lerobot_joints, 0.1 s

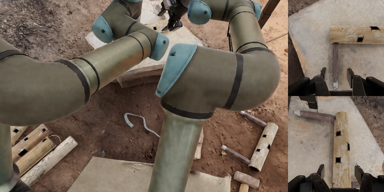R joints 83 -45 66 -116 -62 57, 806 -62 89, 12 47 -88, 86 39 32, 65. L joints 63 -60 90 -126 -83 130, 675 70 86, 15 7 -99, 40 -92 0, 45. Camera 51 -42 886, 44 3 -90, 10 -99 2
{"right_j1.pos": 83.3, "right_j2.pos": -44.7, "right_j3.pos": 66.4, "right_j4.pos": -116.0, "right_j5.pos": -62.1, "right_j6.pos": 57.1, "right_grip.pos": 74, "left_j1.pos": 62.6, "left_j2.pos": -60.5, "left_j3.pos": 90.2, "left_j4.pos": -125.6, "left_j5.pos": -82.6, "left_j6.pos": 130.2, "left_grip.pos": 51}

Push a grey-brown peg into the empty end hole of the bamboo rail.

{"right_j1.pos": 83.4, "right_j2.pos": -43.6, "right_j3.pos": 65.2, "right_j4.pos": -115.6, "right_j5.pos": -61.4, "right_j6.pos": 57.9, "right_grip.pos": 75, "left_j1.pos": 62.6, "left_j2.pos": -60.5, "left_j3.pos": 90.1, "left_j4.pos": -125.6, "left_j5.pos": -82.7, "left_j6.pos": 130.3, "left_grip.pos": 51}
